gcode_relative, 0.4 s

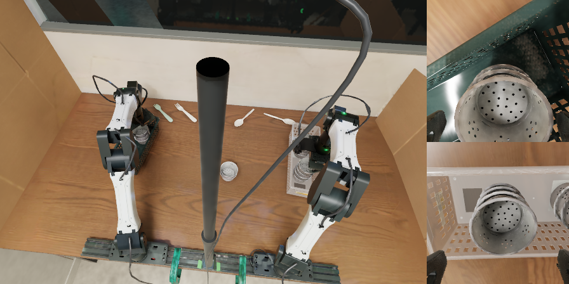R 362 -361 159, 2 -1 -100, 99 -13 2, 92. L 491 371 93, 12 16 -98, 77 -64 -1, 91. Camera -112 -8 930, 56 4 -83, 9 -100 2

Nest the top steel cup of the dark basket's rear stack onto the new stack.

T1 G91 G1 X0.0 Y0.0 Z0.0 A0.0 B0.0 C0.0 S92.4
T2 G91 G1 X0.1 Y-0.1 Z0.6 A0.0 B0.0 C0.0 S92.0
